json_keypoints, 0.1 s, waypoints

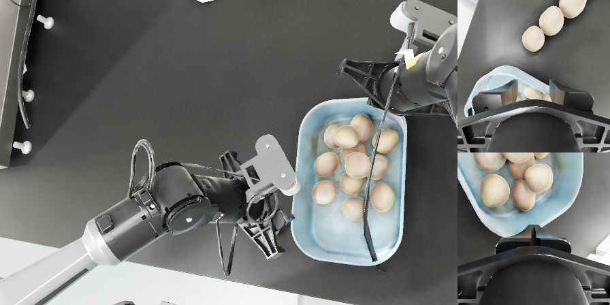R 398 -62 71, 15 60 -79, 23 75 62, 0. L 233 73 86, 10 -10 -99, 83 56 3, 47. Camera 172 -218 693, 19 53 -83, 12 -85 -52
{"right": {"points": [379.6, -133.5, 165.7, 395.8, -69.5, 65.0, 400.4, -54.4, 77.3]}, "left": {"points": [220.9, 85.2, 204.3, 261.2, 91.7, 86.6, 205.3, 53.9, 84.7]}}

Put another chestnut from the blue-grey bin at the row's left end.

{"right": {"points": [380.2, -133.9, 163.3, 395.4, -70.8, 61.9, 400.0, -55.6, 74.0]}, "left": {"points": [225.5, 34.8, 211.9, 258.6, 45.6, 92.1, 214.5, -5.9, 94.5]}}
